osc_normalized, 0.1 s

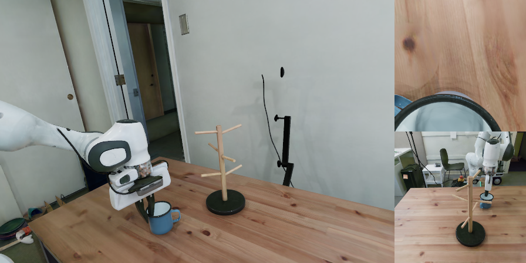R 466 22 70, 0 0 -100, -98 22 0, 9. Camera 64 -542 542, 76 59 -28, 58 -80 -12

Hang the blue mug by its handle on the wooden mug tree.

[0.003, 0.000, 0.078, 0.010, -0.011, 0.015, 0.99]
